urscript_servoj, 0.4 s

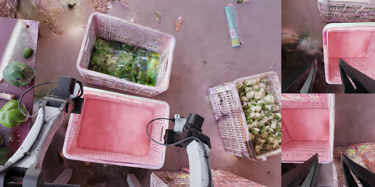R joints -19 106 65 -52 1 -18, 287 -293 27, -5 1 -100, -3 -100 0, 57. L joints -1 111 72 -42 1 0, 380 183 29, 15 -2 -99, -2 -100 1, 57. Camera 302 32 850, 21 -17 -96, 13 -97 20
servoj([-0.3402, 1.8427, 1.1309, -0.9051, 0.0120, -0.3066]) # right
rq_move(106) # right
servoj([-0.0234, 1.9393, 1.2631, -0.7412, 0.0130, 0.0028]) # left
rq_move(108) # left

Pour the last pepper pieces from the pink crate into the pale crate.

servoj([-0.3406, 1.8333, 1.1370, -0.9168, 0.0045, -0.3101]) # right
rq_move(104) # right
servoj([-0.0222, 1.9294, 1.2741, -0.7554, 0.0168, 0.0024]) # left
rq_move(105) # left
